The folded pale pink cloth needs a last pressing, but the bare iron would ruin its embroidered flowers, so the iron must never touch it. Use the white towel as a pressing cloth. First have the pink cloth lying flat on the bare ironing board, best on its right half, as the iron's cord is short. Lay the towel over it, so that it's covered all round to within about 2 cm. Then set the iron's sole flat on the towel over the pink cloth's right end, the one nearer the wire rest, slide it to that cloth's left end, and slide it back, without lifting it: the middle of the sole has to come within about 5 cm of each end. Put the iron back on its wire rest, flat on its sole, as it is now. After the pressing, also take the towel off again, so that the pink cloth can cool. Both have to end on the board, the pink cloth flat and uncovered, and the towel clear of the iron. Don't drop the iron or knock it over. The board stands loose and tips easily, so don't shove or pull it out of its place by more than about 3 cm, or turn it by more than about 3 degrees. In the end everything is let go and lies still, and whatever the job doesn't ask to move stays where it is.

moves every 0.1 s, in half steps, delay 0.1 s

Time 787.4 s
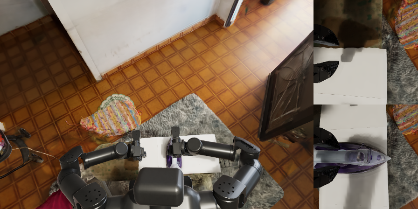C566 R521820301500600500600500502039e602734282 L466836301500600500600500508036e395735271

R486502498
R510500501
R529500503
R555498505
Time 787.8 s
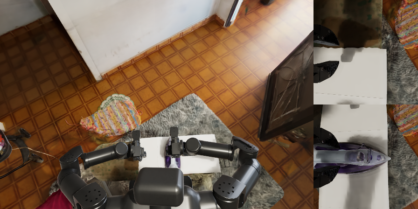C566 R521820301498600500600502503039e602733282 L466836301500600500600500508036e395735271

R578500506e552454483
R567500507e542458488
R567498507
R573502507
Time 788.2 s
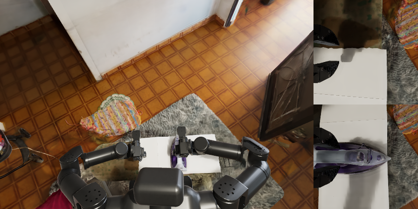C566 R532820302498600500600502503039e610727279 L466836301500600500600500508036e395735271

R565506508
R567504509
R579502508
R575500509
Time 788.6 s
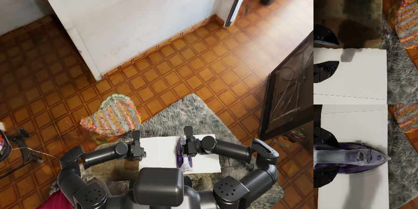C566 R542820302497600500600503504039e616721275 L466836301500600500600500508036e395735271

R572496510
R577496510
R567500513
R563504514
